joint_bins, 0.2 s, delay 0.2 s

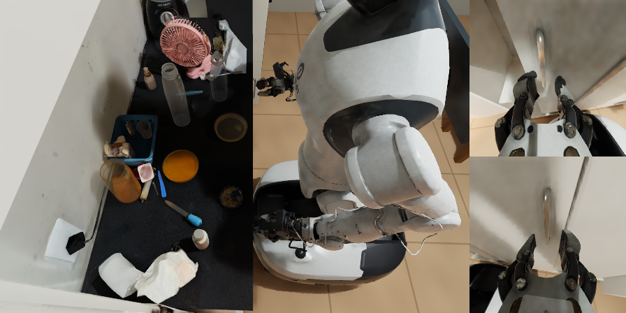R joints -127 -68 105 -68 -82 -24 -55, 181 -424 248, 98 14 -16, 14 -99 0, 48. L joints 127 -95 -88 -77 100 -2 49, 195 190 246, 98 -12 -17, -12 -99 0, 33. Camera 259 476 1216, 2 -49 -87, -100 -3 0

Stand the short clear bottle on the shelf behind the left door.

123 127 127 133 125 130 117 107 156 152 125 84 123 98 119 191
